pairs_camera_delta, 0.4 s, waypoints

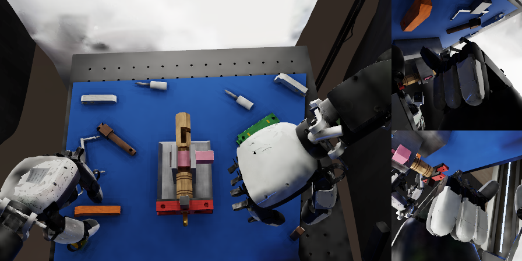R 135 121 562, 19 96 22, 97 -15 -21, 21, tips 47 97 65, 49 49 71, 27 75 4, 40 74 -11, 54 71 -26. L -161 127 639, 82 27 51, 7 -92 38, 26, tips 30 -101 71, 28 -51 74, 13 -73 13, 26 -76 -3, 41 -77 -15. Camera 684, 0 -46 -89

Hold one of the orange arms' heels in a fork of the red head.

R: position x=+0 y=+0 z=+0 grip=+6 thumb thumb_x=+0 thumb_y=+0 thumb_z=+0 index index_x=+0 index_y=+1 index_z=+0 | L: position x=-13 y=-11 z=+7 rotation rx=-4.7 ry=+3.0 rz=-9.9 grip=+7 thumb thumb_x=+0 thumb_y=+1 thumb_z=+0 index index_x=+0 index_y=+0 index_z=+0
